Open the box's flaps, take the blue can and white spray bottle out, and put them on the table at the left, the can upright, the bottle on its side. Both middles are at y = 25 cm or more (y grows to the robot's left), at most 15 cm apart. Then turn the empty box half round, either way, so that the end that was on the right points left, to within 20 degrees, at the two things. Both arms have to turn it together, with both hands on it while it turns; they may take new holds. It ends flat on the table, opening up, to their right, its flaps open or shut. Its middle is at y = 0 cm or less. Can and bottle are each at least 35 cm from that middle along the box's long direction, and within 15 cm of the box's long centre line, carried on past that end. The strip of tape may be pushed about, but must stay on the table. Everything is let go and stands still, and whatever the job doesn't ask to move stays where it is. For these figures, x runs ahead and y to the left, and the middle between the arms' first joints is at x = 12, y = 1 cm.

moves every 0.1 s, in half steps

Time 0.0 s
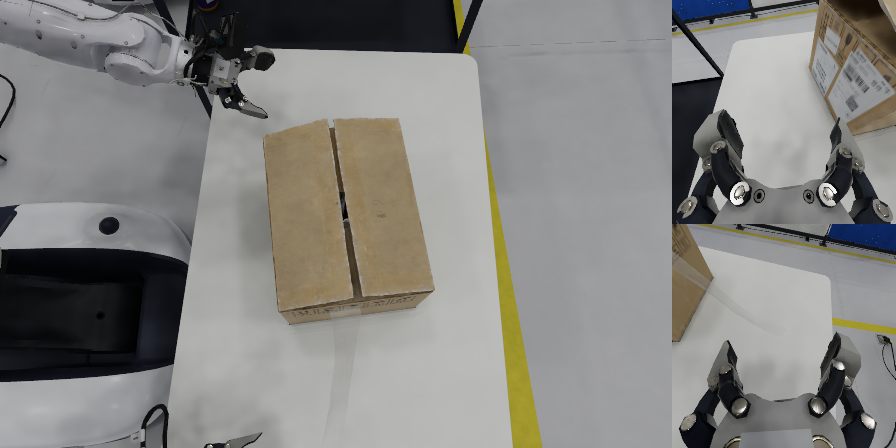C570 R481673215593536512516490402107e351618203 L475673378594535493490507401107e345620384

R519496519504492500500 L518496501496508502500
R538492536508484500500 L538494502494514506500
R554484544510480498500 L554488508494518506500
R558482547510480498500 L556486508492518504500
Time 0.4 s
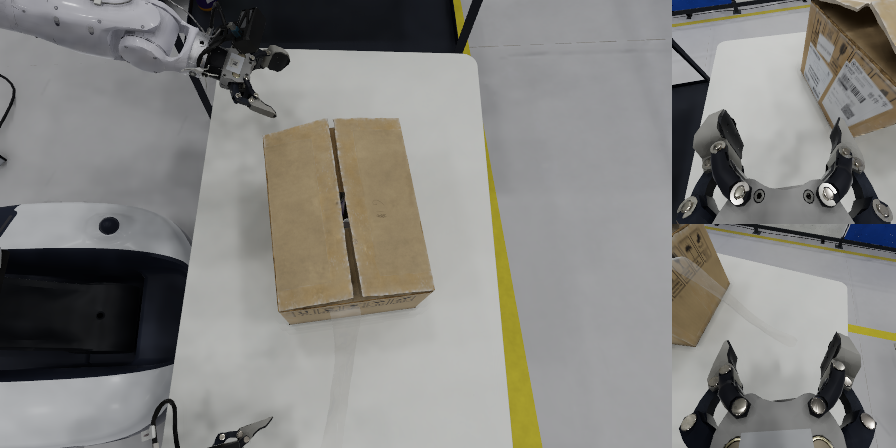C570 R487672222590535524527496404107e357620201 L482672377591538481479501402107e351621388

R558484549510480498500 L556488510492518504500
R558482549510480498500 L556490508492518506500
R558484547510480498500 L556490504494520506500
R560482547510480498500 L556490502492520506500
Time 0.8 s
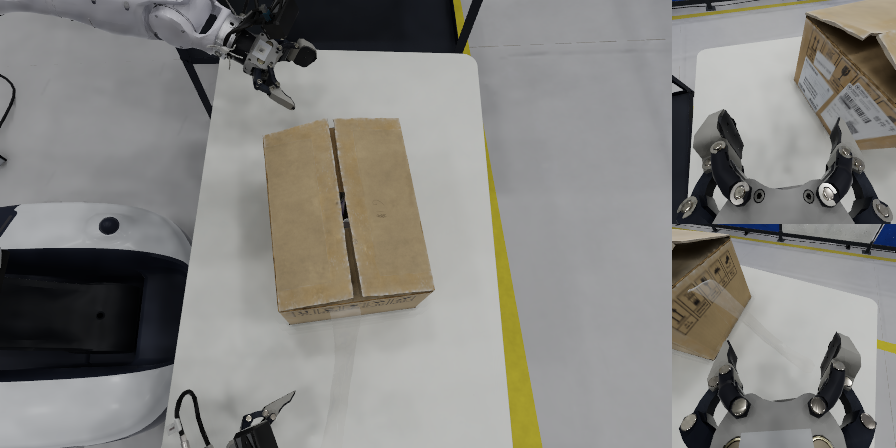C570 R497670232586533539540503409107e368623200 L492670378585539466466493406107e364621394

R558484549510480498500 L556492502492518506500
R558482549510480498500 L556492500492518506500
R556482550510480500500 L554492496492520508500
R554482552510482498500 L554492494492520508500
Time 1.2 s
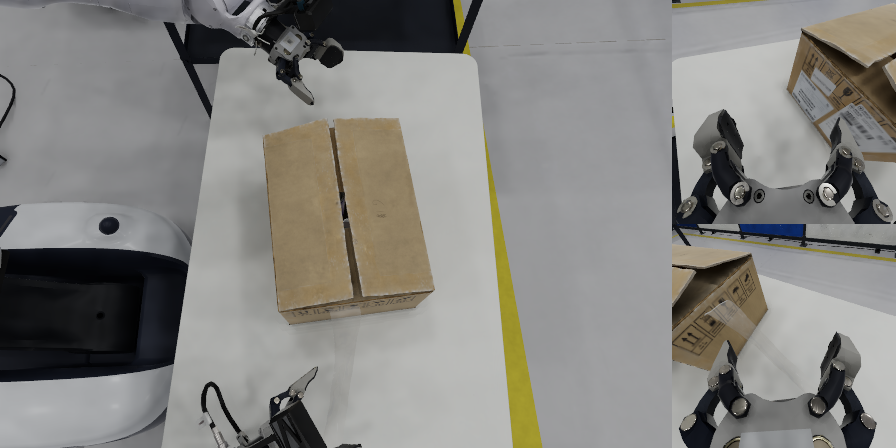C570 R507668242579530553553510416107e381625201 L503669376578540451453485413107e378621396

R535486534506490498500 L536494500496510504500
R527490531506490498500 L528496495496508502500
R525492535508488500500 L526500489496512504500
R528490537508488500500 L533496487494512504500
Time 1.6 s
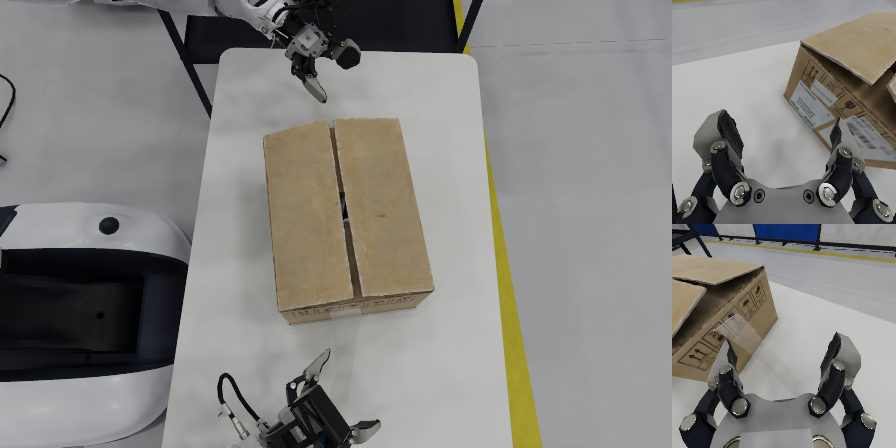C570 R512666249574527561560514421107e389626203 L509668375572540444447481417107e388620396

R521490523504492498500 L522496493496506504500e536484512
R515492519502494498500 L514500493498504504500e525482515
R513494521502494500500 L510502492500506502500
R513494523504494500500 L512500491498506502500
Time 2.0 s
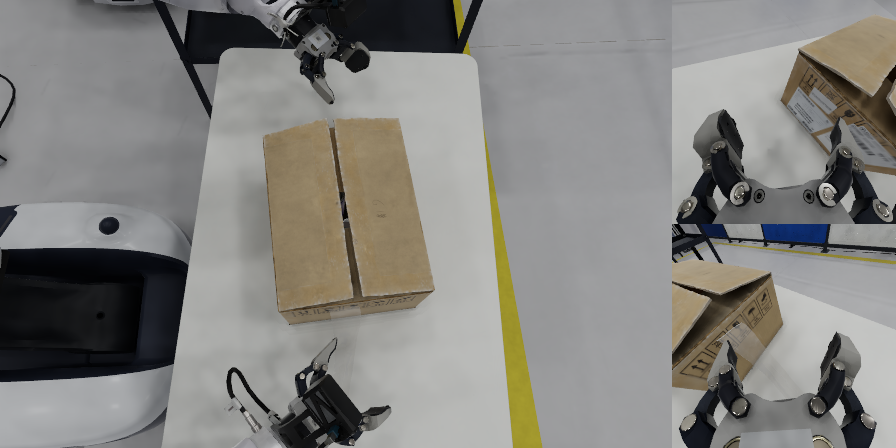C570 R515666253572526565563516424107e393626205 L512667373569540440444478420107e394618398

R511494519 L510500492498506502500
R509494516502496498500 L510500492
R507494516 L510500492498504502500e520486509
R509496514502496500500 L508500490e520482511
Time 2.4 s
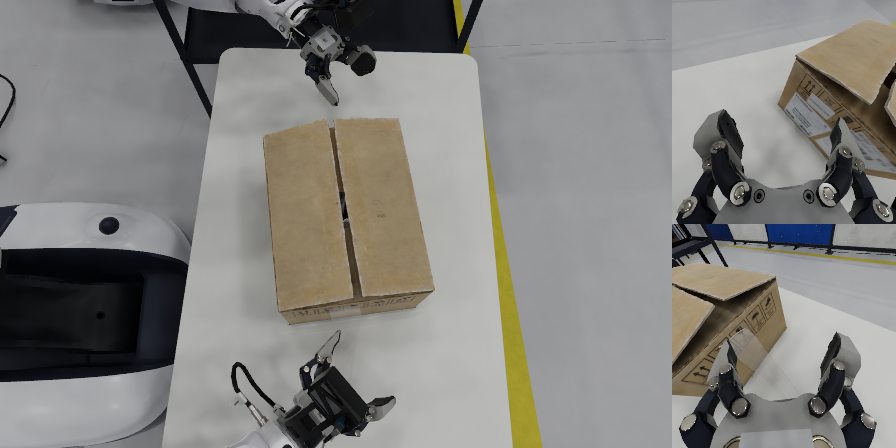C570 R516665256570525567565517426107e395626206 L514667372568539438442475422107e398617397

R507496514 L506502496500504502500
R506496508
R504496504
R504496502
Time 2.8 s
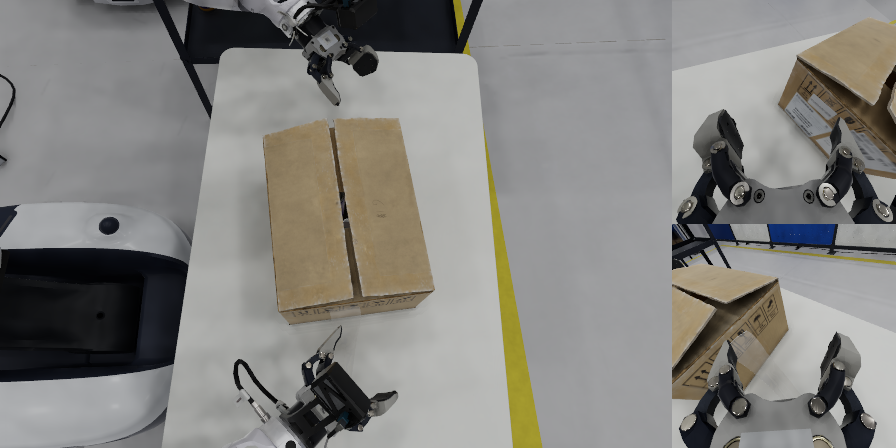C570 R517665257569524568566517427107e397626207 L514667372566540437441475423107e400615398

R504496500
R502498502
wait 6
R501500520502496500500 L509500482
R502500540502494500500 L516500463498502502500
R502498550502492500500 L518502455498502504500
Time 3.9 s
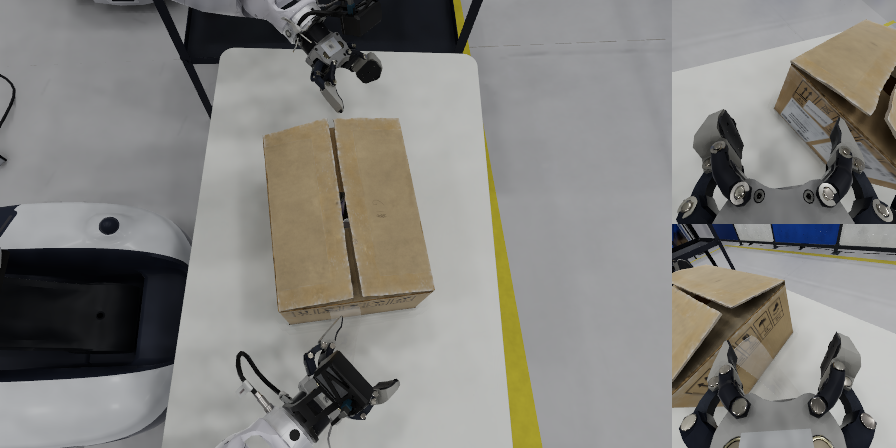C570 R517665262567524570567518428107e398626208 L516667367565540436441474424107e402616396

R500496548500494500500 L516502461498498504500
R500496544500492500500 L512500462498496504500
R500492544500488500500 L510496458496498506500e506498498
R492476536500484502500 L513478469494498510500e510492504
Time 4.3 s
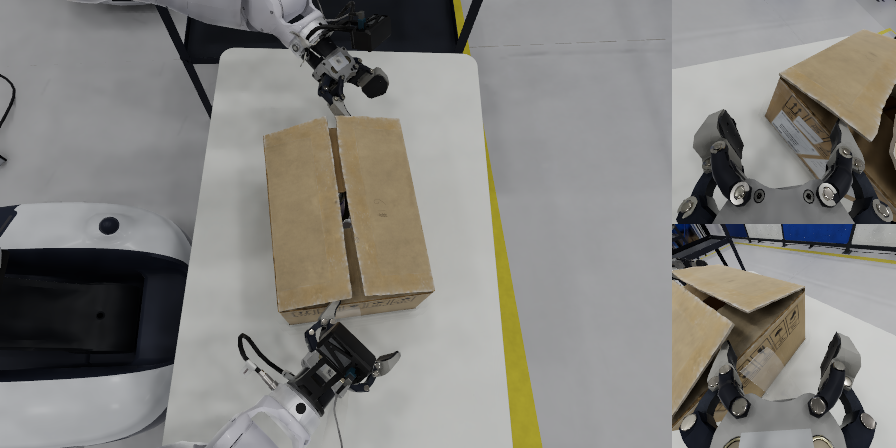C570 R516664271562525574572519433107e401626210 L519667359565541436444468423107e404617394

R483460527500482502500 L517462481496496510500
R471448517500480500500 L534448497494492510500
R462444508498478500500 L544446504493490512500
R452450504494478500500e492480450 L556452508493488512500
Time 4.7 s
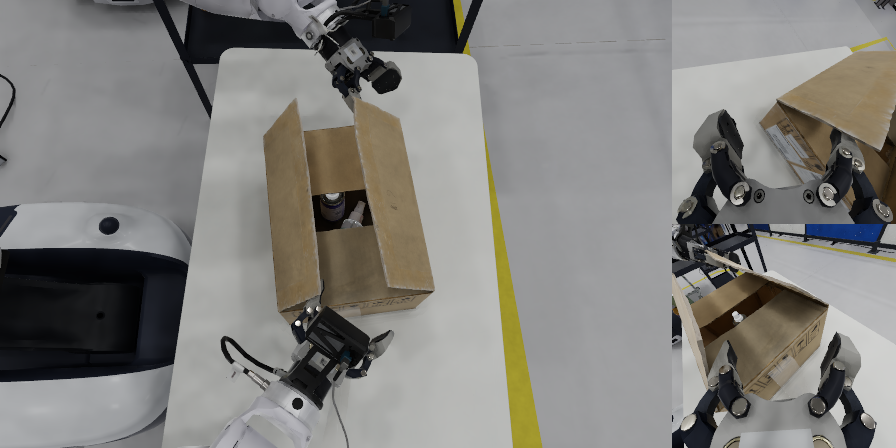C570 R511653276550525583581519445107e401624206 L525659358564544438452460422107e408615393

R446462502494478498500e491476442 L560460509495488512500
R434482501490476498500 L564476511495484512500
R428488501488476497500 L566484513497484512500
R426498503488478495500 L564500513499484512500
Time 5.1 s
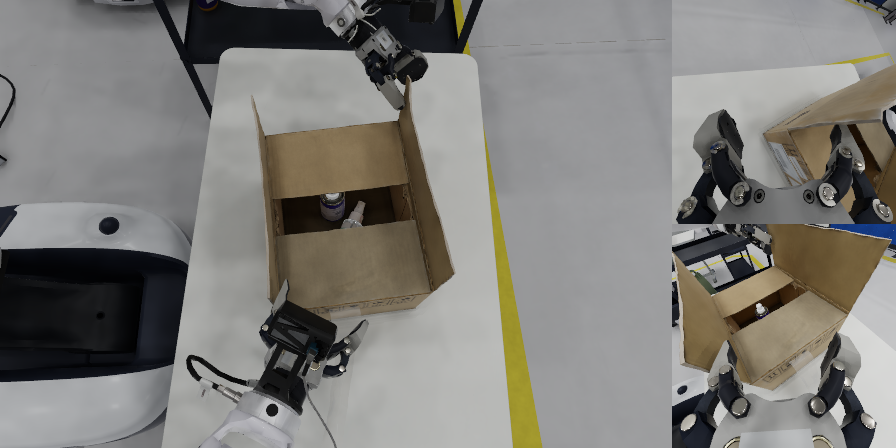C570 R499647276537530588590513458107e399620197 L538655360566549443464455419107e419611388

R424508503488478493500e482472449 L564508513502482510500
R424524503486478493500e486468449 L552516510502484510500
R426534501482478491500 L542520510504486508500
R440536503486480489500 L516500501508498504500
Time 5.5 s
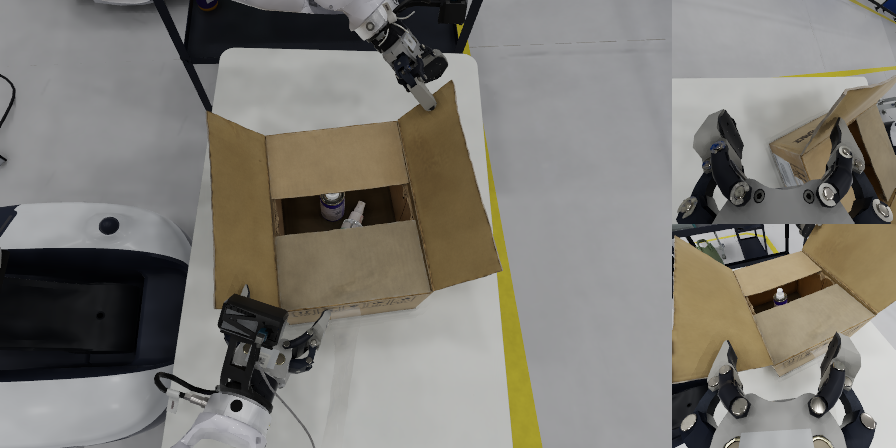C570 R486650278526536590596503471107e397616189 L547657361568554451474455415107e428605382

R450538504488484491500 L493478486510510502500
R479520513486488493500e521478481 L481454477516518503500
R501500524484488495500e545474486 L473448473522522503500
R524482537480486491500 L471440467524524501500
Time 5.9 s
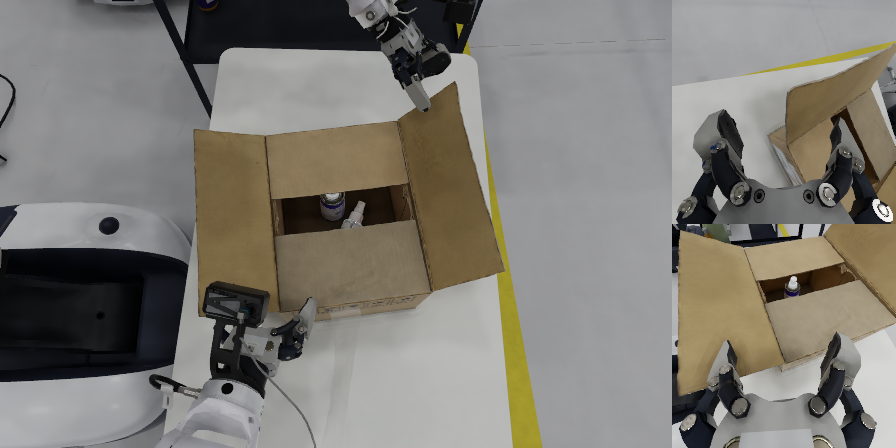C570 R483654281520545587598496480107e401613187 L543649356560561449464464414107e427604385

R532478545479488487500 L471442465524526501500
R518480537488492491500 L483462479514516501500
R518484539488494489500e544486508 L487460483512514499500
R524490547481492485500e553484516 L477458481518518503500
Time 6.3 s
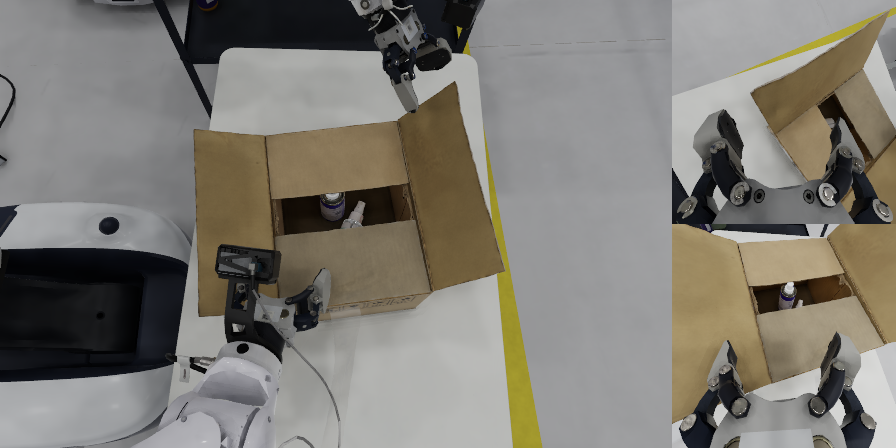C570 R487652289519554582598487486107e409612191 L538641350552568449453473416107e427603387

R526488557477490483500 L487466483512512501500
R527484561481492483500 L498484494
R523490563481490483500 L498502506
R523494563481490481500e554490544 L498502506
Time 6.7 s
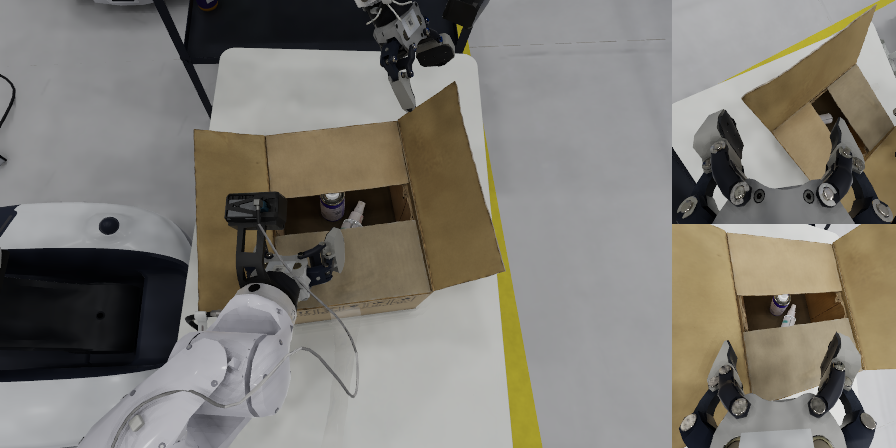C570 R492651300521564574597474495107e419612199 L538637349551570449450476417107e428601388

R523498563481490481500e554486546 L500502504
R523504559479490483500 L500502504
R514502539486494489500 L498502504
R511504534488496491500
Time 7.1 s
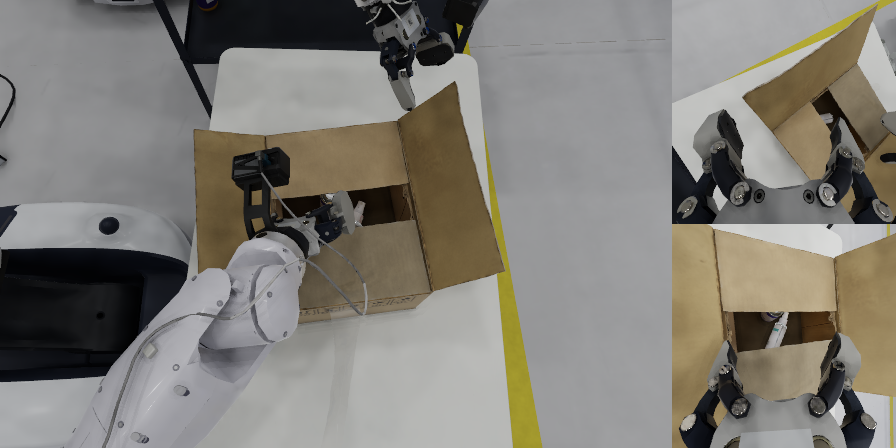C570 R495652310524570567594465504107e428610208 L538637349551570450450476417107e428602388

R515512529486496491500
R510510536488494491500e531484531
R507506522492496494500e523484517
R507508514492496494500
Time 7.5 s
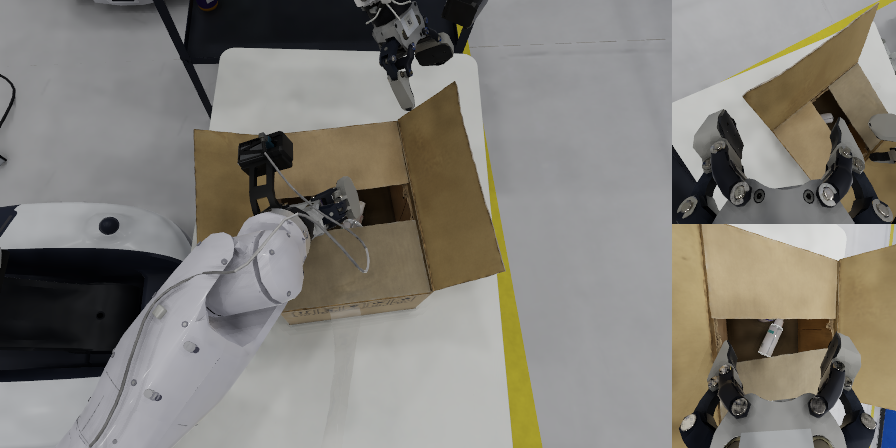C570 R497654315526574562591461509107e432608213 L537638349551570450450476417107e428602388

R507510514492496496500
R505510516494496496500
R505508512494498496500
R504508510494498496500
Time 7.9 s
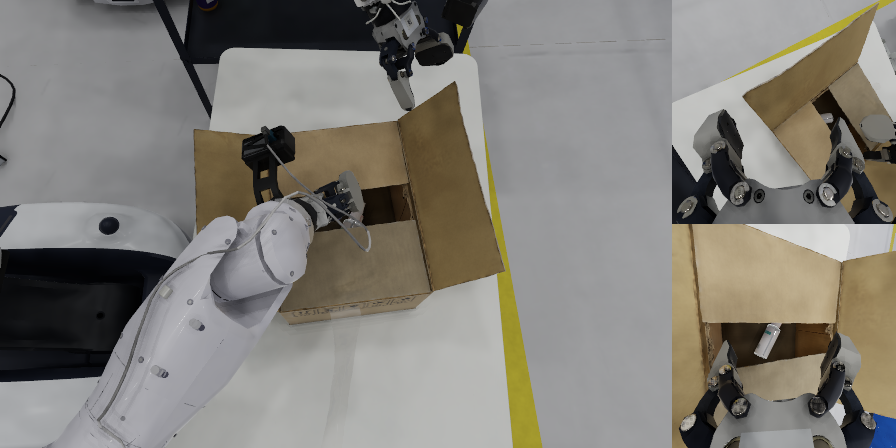C570 R498656317526576560590459513107e433608216 L537637349551570450450477417107e428602388

R503508512496498496500
R505508512496498496500e514486511
R504506508e514486505
hold
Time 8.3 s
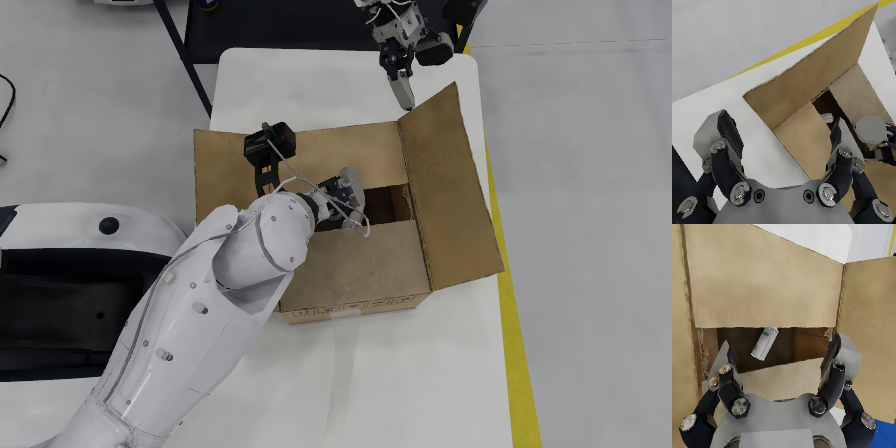C570 R499658319528577558589457515107e435606217 L537637349551570450450477417107e428602388

hold
hold
hold
R504518504
R508538506504502500500
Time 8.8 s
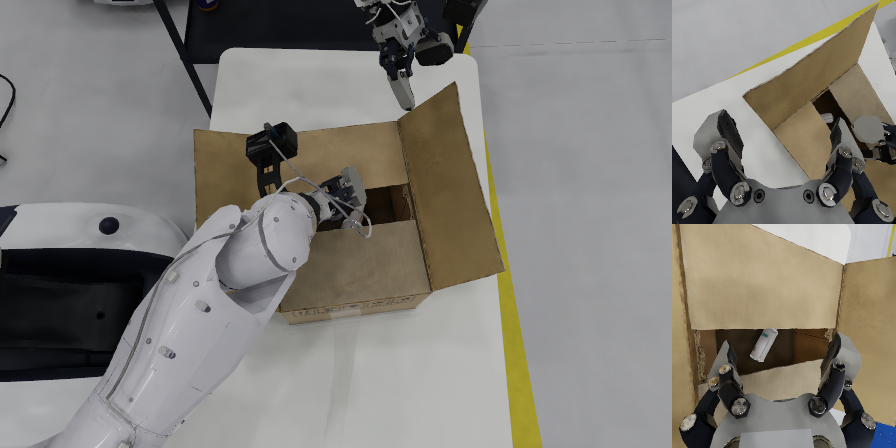C570 R500659320528576559589456514107e436606218 L537637349551570450450477417107e428602388

R506544508506504502500
R502544510508504504500
R493528524512506505500
R489514534518510505500
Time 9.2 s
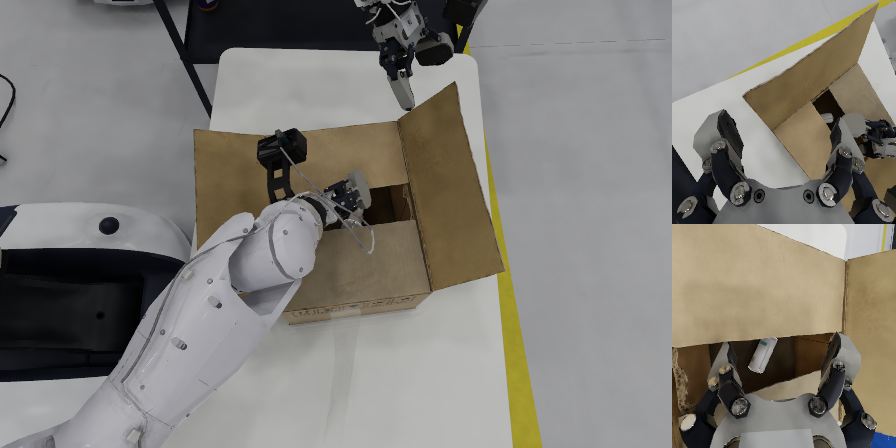C570 R502664324530572563589456507107e435608220 L537637349551570450450477417107e428602388

R483478529520510505500
R483450515520510505500
R487434511520512505500
R487436513520512505500
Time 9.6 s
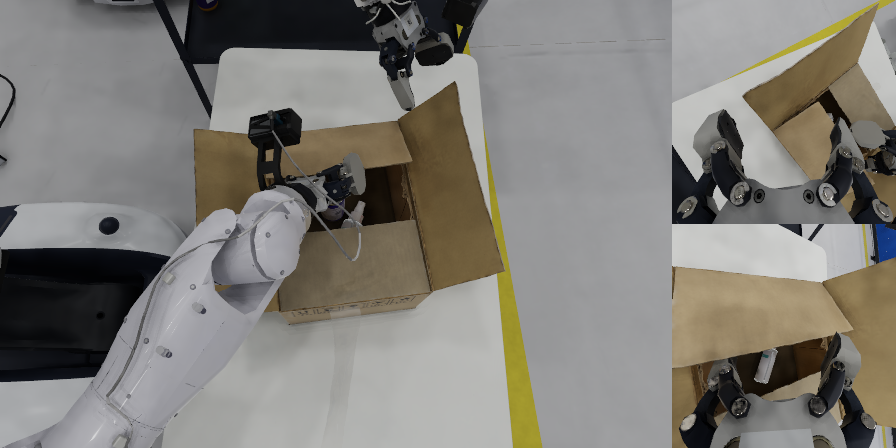C570 R500653328534563570591458494107e432611219 L537637349551570450450477417107e428602388

R485440525520514505500
R485444531520514505500
R480456547520514505500
R480464555520516505500
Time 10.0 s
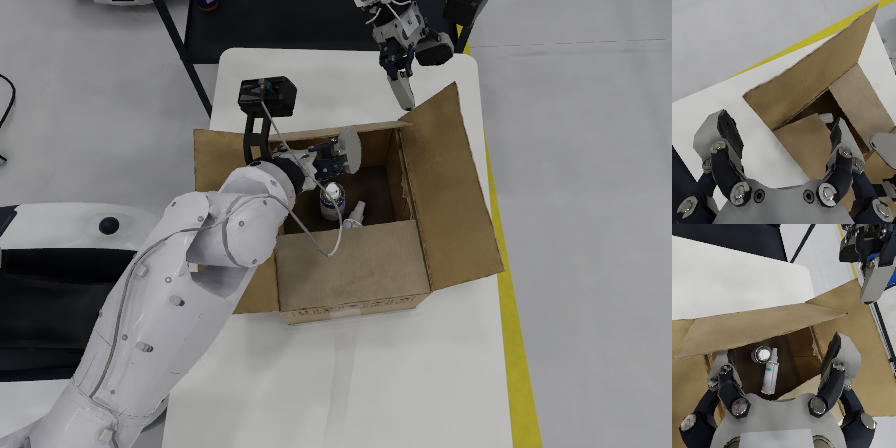C570 R499642335541554574590462478107e429614222 L537637349551570450450477417107e428602388

R475480563518518505500
R475490567516520503500e467534559
R473510569516520503500e461534564
R471524569516520505500
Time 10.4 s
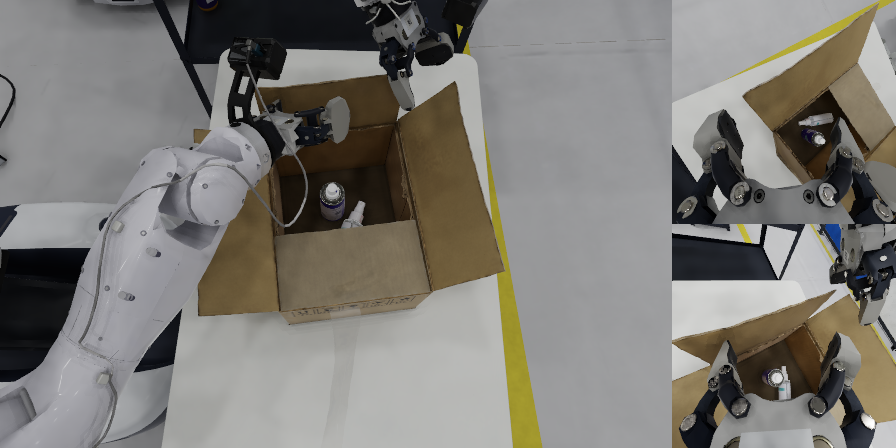C570 R496639347552545573585465460107e424619232 L537637349551570450450477417107e428602388

R471544559512522505500
R470554555510524502500
R470558539506522502500
R471556529504518504500
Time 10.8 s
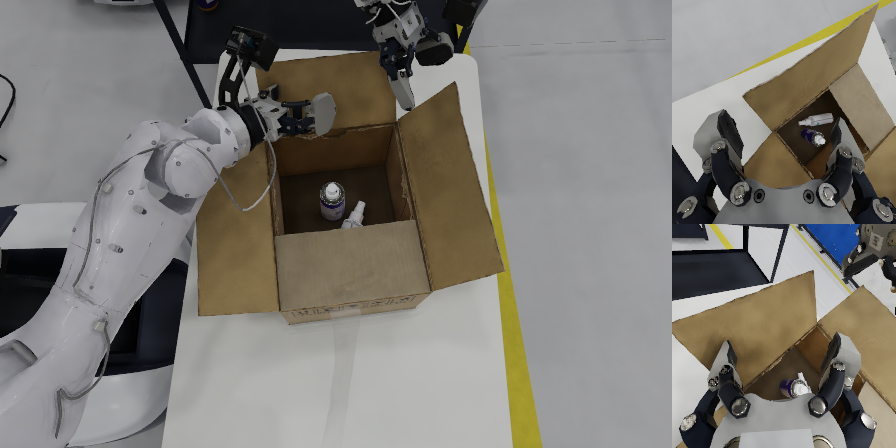C570 R493647356564540566577468445107e418622242 L537637349551570450450477417107e428602388

R482534497502510506500
R487514471500504508500
R496498444498504508500
R497496432498504508500
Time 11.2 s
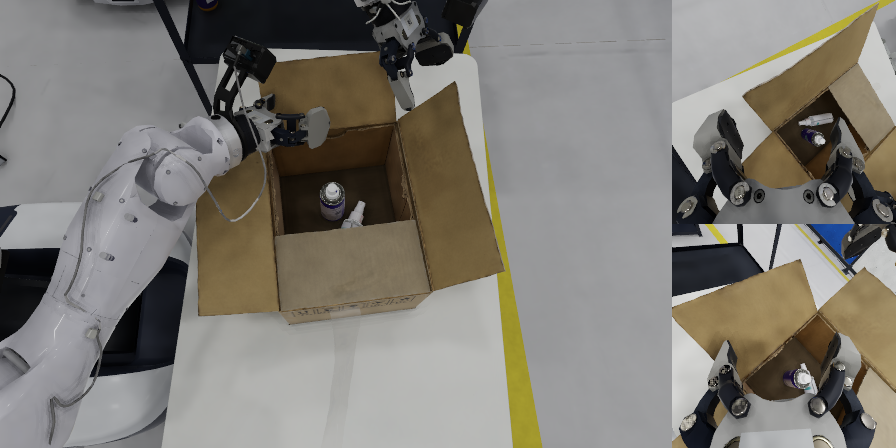C570 R491648350565543563576471442107e415624239 L537637349551570450450477417107e428602388

R497494430500502510500
R497496428500502510500
R499494428500504510500
R497496428498504510500e478508453
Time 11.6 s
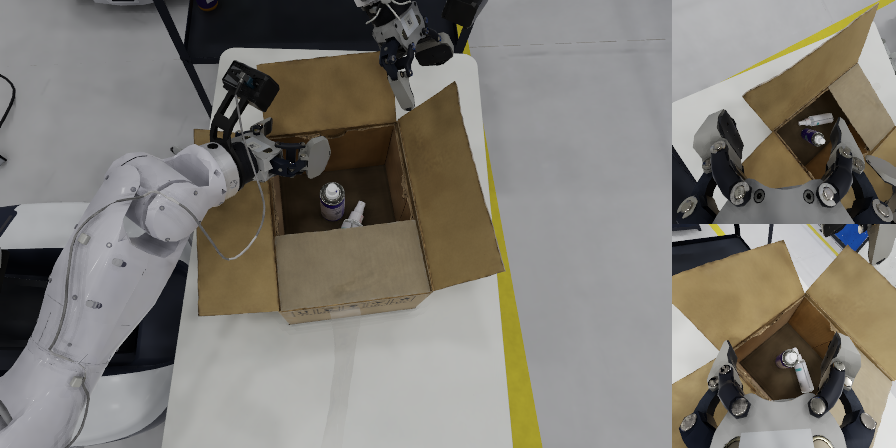C570 R491647338563547562577475441107e414625230 L537637349551570450450477417107e428602388

R499494430498504510500e476506455
R497494430500504510500
R497494428500504510500
R499496426498504510500
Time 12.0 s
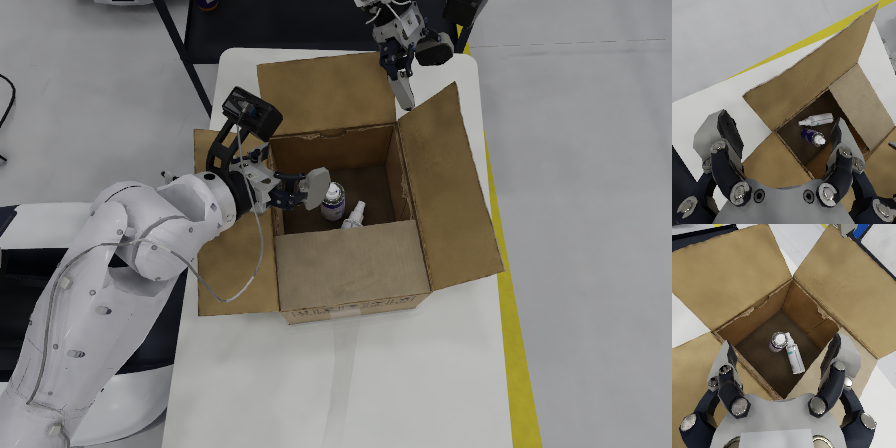C570 R491644323561552560577480439107e411625220 L537637349551570450450477417107e428602388

R499494428498504508500
R499494428498504508500
R497494428498504510500
R497494428500504510500
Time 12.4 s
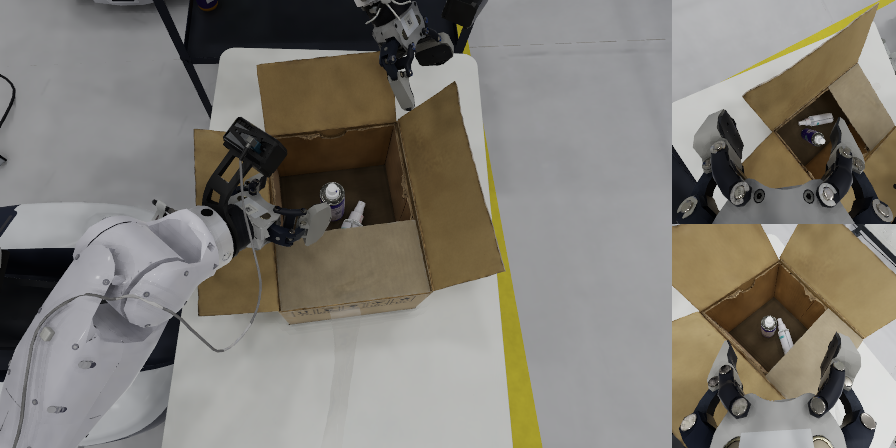C570 R491642310559556558577484438107e408623210 L537637349551570450450477417107e428602388

R497494428500504508500
R497496428498504508500
R499494428498504510500
R499494428498504510500
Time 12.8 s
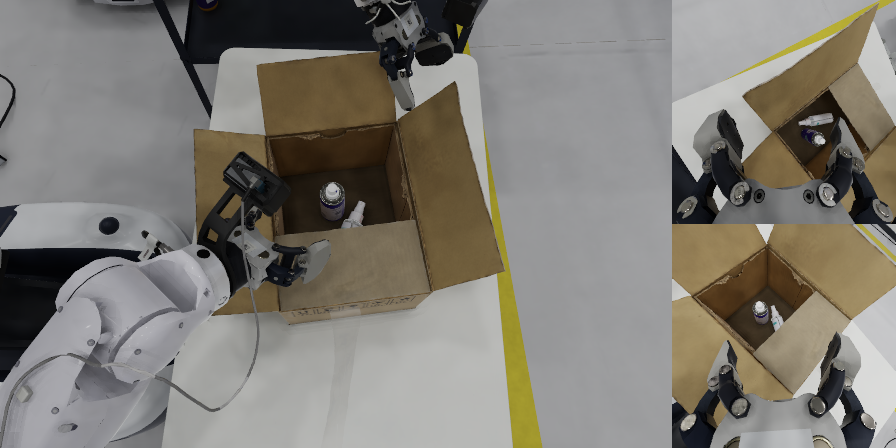C570 R491639296557559557576488436107e406621202 L537637349551570450450477417107e427602388

R499494426498504508500 L489514483504506492500
R497494428498504508500 L475528467507510484500
R497494428498504510500e477486465 L462540452509512482500
R499494428498504510500e477486467 L458542450509512482500
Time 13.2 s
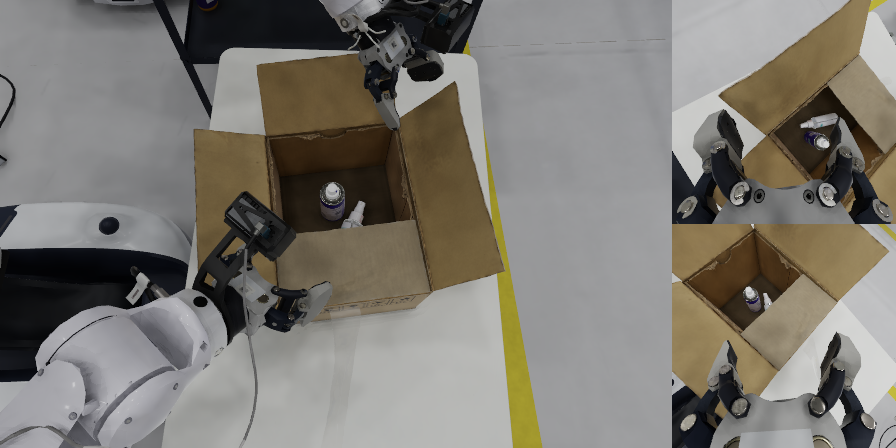C570 R491637283554563555575492435107e403617194 L533642343556566450443486419107e422607390

R499494428498504508500 L460540450509512482500
R497494426498504508500 L460542452509512482500
R497496426498504510500 L462542452509512480500
R499496428498504508500 L462542452509512480500
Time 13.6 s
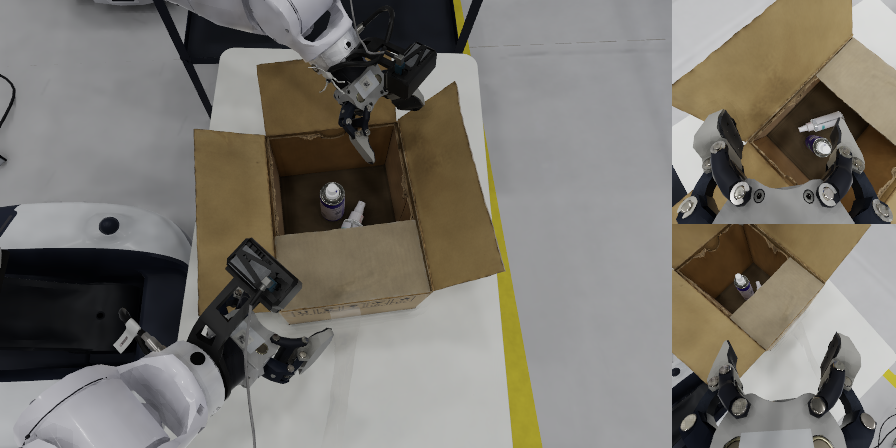C570 R491635271552566554575496434107e400613187 L527649335561562450437498422107e415612391

R498498454498502504500 L473528469506508490500
R498500460498502506500 L479526473504506492500
R496500460498502506500 L485524475505506488500
R500498454498504504500 L477532471506508490500
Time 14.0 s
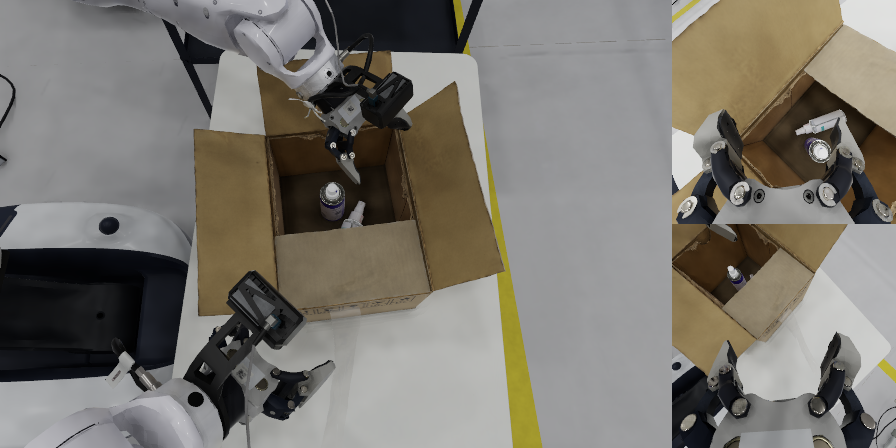C570 R492633261551568553574498432107e398609183 L522655329564558449433508426107e410615391

R495502470 L485520481504506494500
R495504476498500504500 L491514484502504494500
R495504478 L493516486502502494500
R499502476498502504500 L489518483502504496500
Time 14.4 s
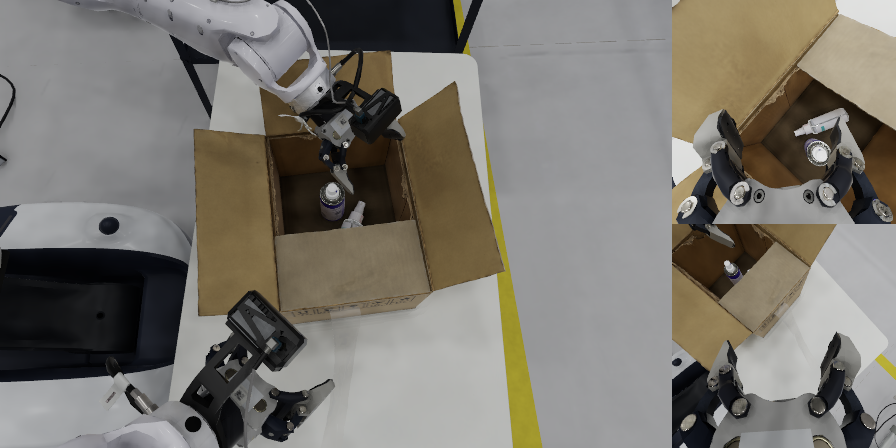C570 R492633257550569552573499432107e396607180 L520658326565557449432513428107e409616391

R497504478 L491514484
R497504482 L495510486500502496500
R497504482500502504500 L495512486500502496500
R497502482 L493514486500504496500
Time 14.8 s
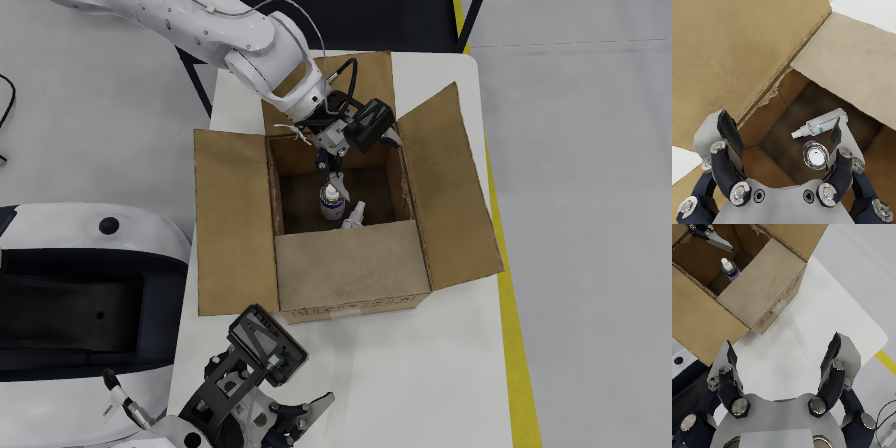C570 R492632254549570552573500431107e396606179 L519660324566555449431515429107e408617390

R497504484 L495512488
R496506490 L494508494
R496506496 L498504496
R498504498
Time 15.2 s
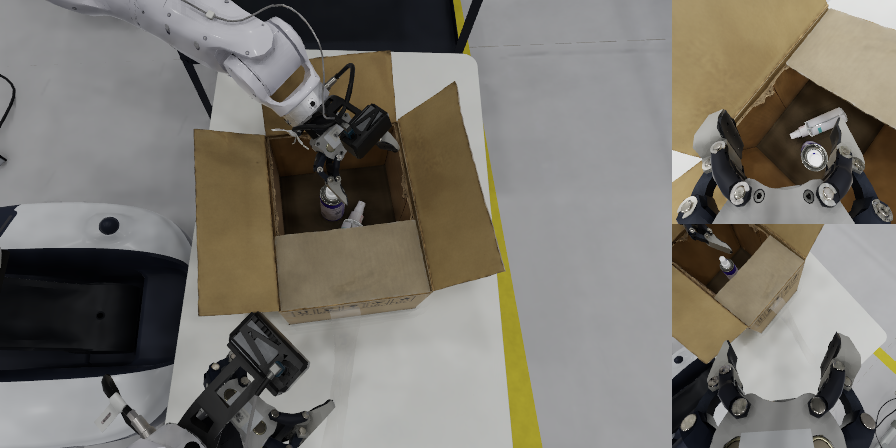C570 R492632253549570551572500431107e395605178 L519661323566555448431516429107e407617390

R496504498
R496504498
R498504498
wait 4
L495516488
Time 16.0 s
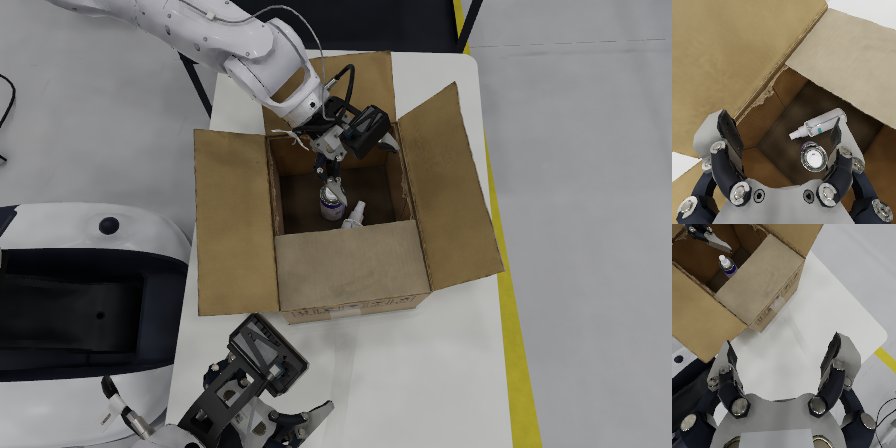C570 R491633252549571551572500431107e395605178 L519662323566555448431516429107e408617390

L489534478500498502500
L485540471498498504500
L487536475496498506500
L493522472496496506500
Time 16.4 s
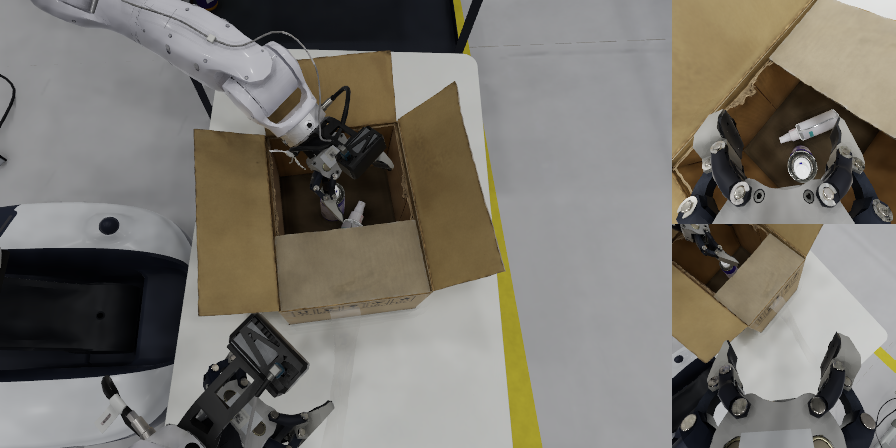C570 R491633252549571551572500431107e395605178 L517668318565555448432513428107e407620386

L497514466494496508500
L500486464492494510500
L501462470491492512500
L505436470492490510500
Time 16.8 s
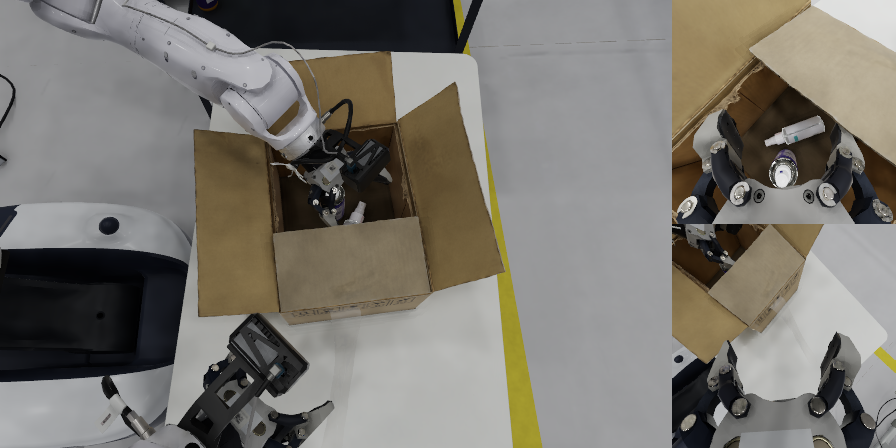C570 R491633252549571551572500431107e395605178 L516667312563558448434505425107e408621383

L507426472492490510500
L506430462492490510500
L508434456494490508500
L504446444494490510500
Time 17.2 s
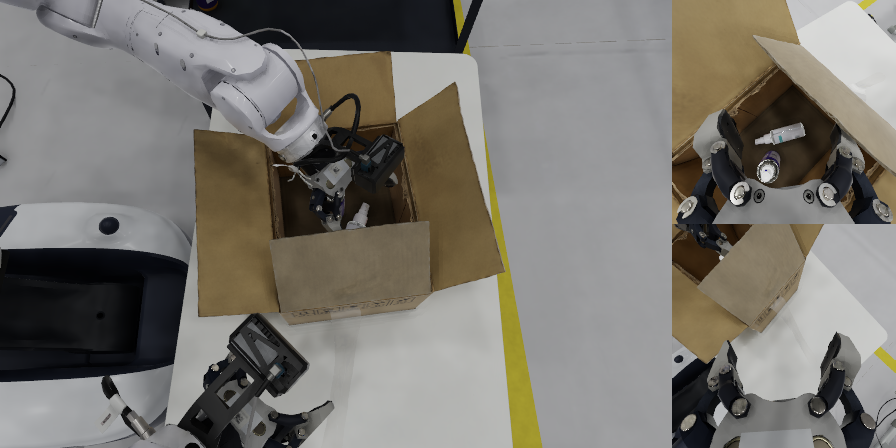C570 R491633252549571551572500431107e395605178 L517654304562561451441496420107e412621377

L505454440494488510500
L505468434496488510500
L505480432498488510500
L503498430499488512500
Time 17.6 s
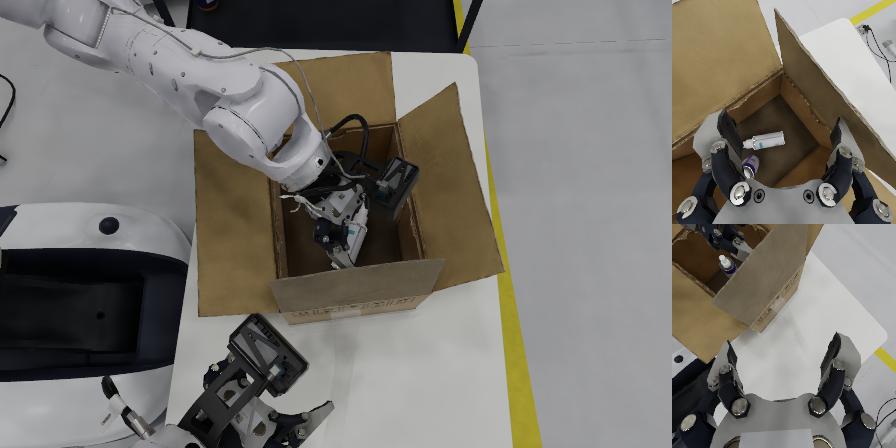C570 R491633252549571551572500431107e395605178 L518649291562565455449490415107e418621366

L501508432501486512500
L499522434501484512500e513498427
L499532438501484512500e509496426
L496540452503486512500
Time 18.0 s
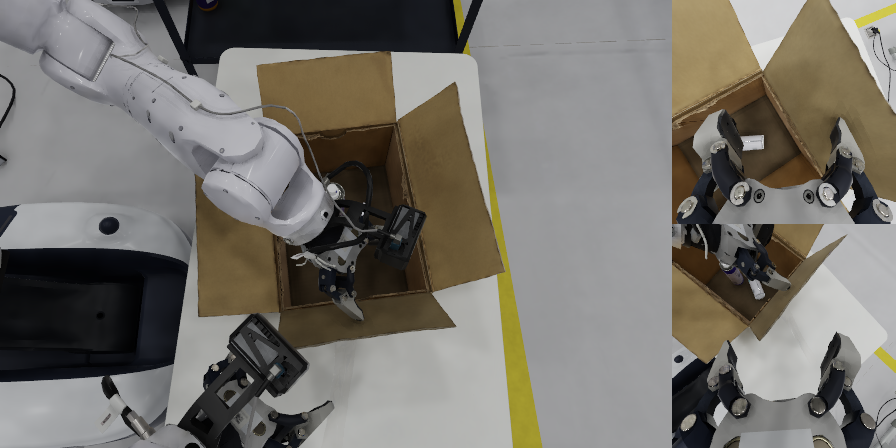C570 R491633252549571551572500431107e395605178 L518654279561570463460487409107e420620353

L497540466504488510500
L492526502504494506500
L489514532506500504500
L487512558508502504500
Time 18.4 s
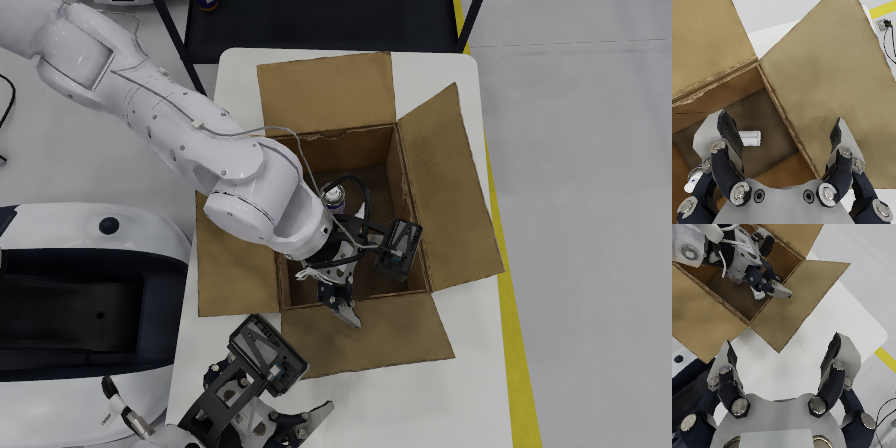C570 R491633252549571551572500431107e395605178 L516658280559574468463489408107e420620351

L483514565508502506500
L481512569506502506494
L483510569506502504494
L483510569508502504482
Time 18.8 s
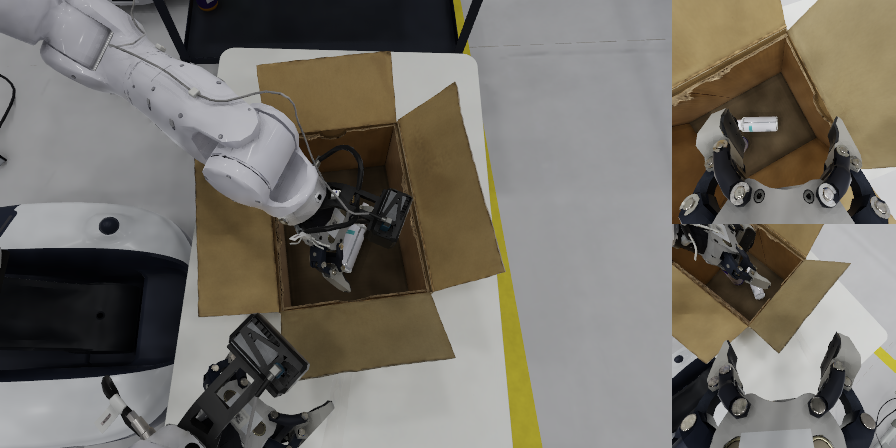C570 R491633252549571551572500431107e395605178 L512661293555578470462492408101e418622361

L481512569508504506485
L483512569506504506477
L485512571508502506484
L483510571508502506490
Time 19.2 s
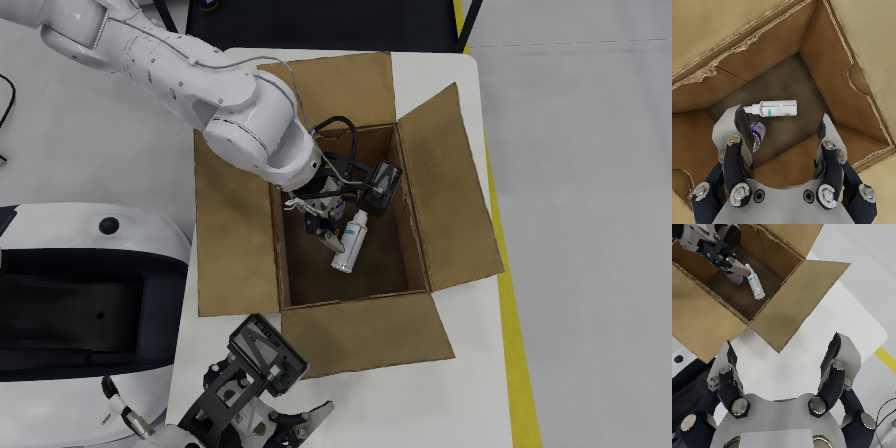C570 R491633252549571551572500431107e395605178 L509663306551582473459495409078e415622369

L483510569506502504500
L490506546e483504521
L490506538504500504500
L488504538504502504500
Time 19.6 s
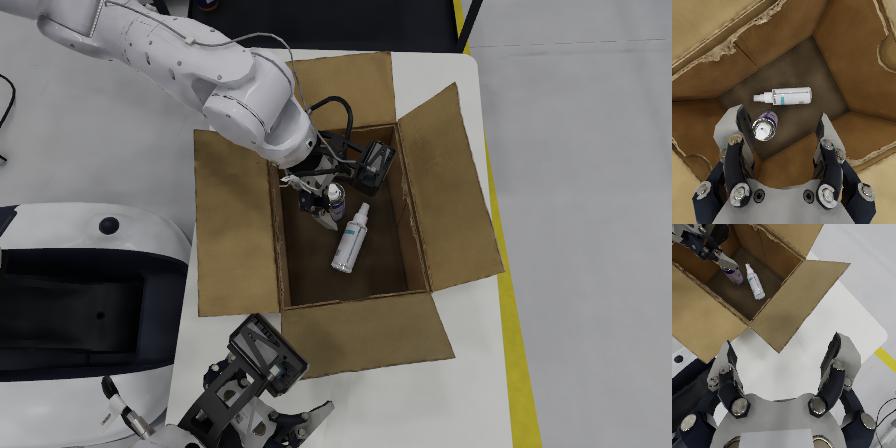C570 R491633252549571551572500431107e395605178 L506665315548584475458497409076e412622375

L490506544
L493504530502500502500
L493502522502500502500
L495502522502500502500
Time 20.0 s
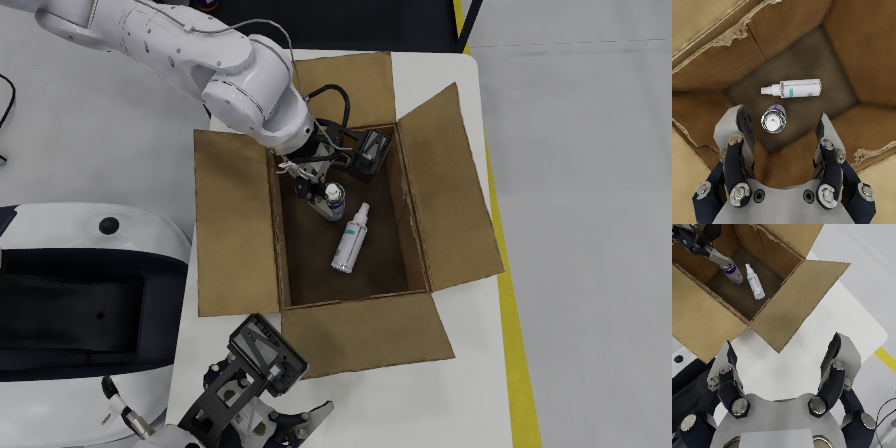C570 R491633252549571551572500431107e395605178 L505666320547585476457498410076e411622378

L495504524
L495502522502500502500
L495502520e501490520
L497500518502500502500e501490520
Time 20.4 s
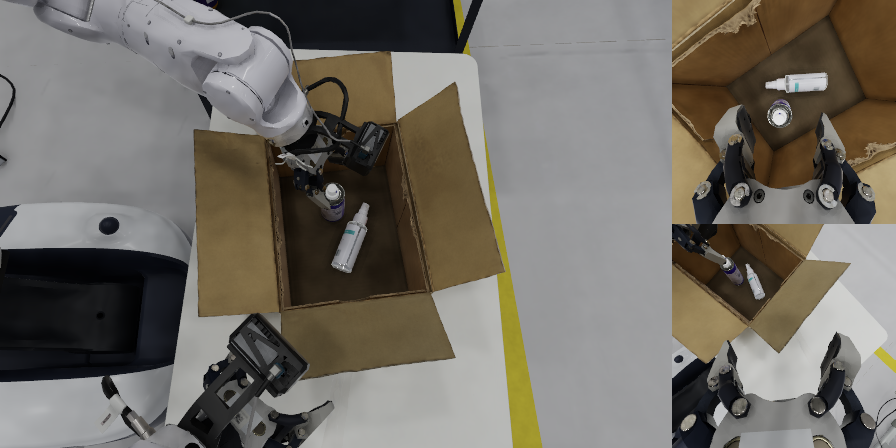C570 R491633252549571551572500431107e395605178 L504667324546586477457498410076e410621381

L497502518
L497500512
L498500508
L498500504
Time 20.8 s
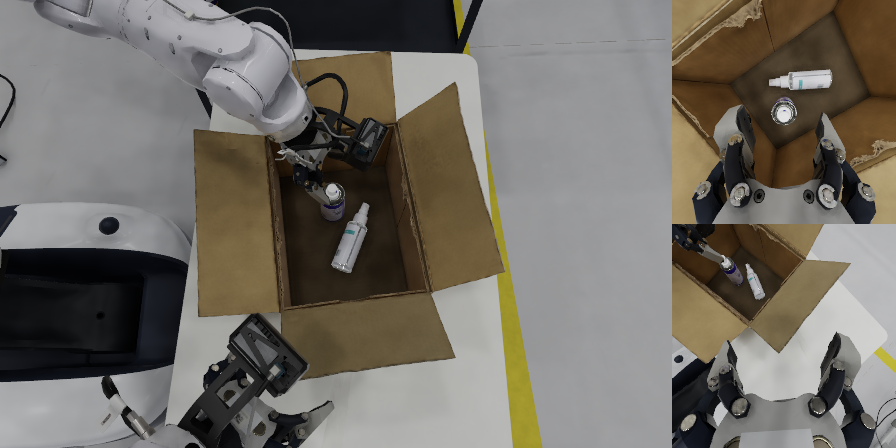C570 R491633252549571551572500431107e395605178 L503667326545586478457499410076e410621382

hold
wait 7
L500522500
L500544500
L498562502
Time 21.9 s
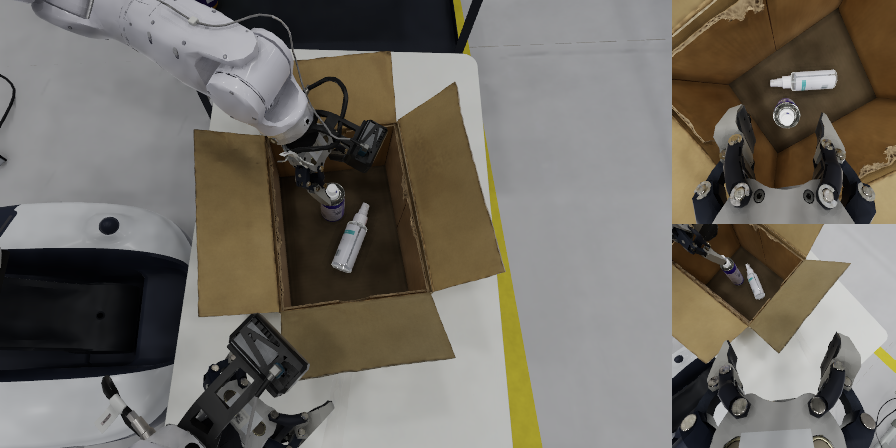C570 R491633252549571551572500431107e395605178 L504672327546586477458499409076e409621382

L496566496
L494560498
L494554498
L496538498502502502492
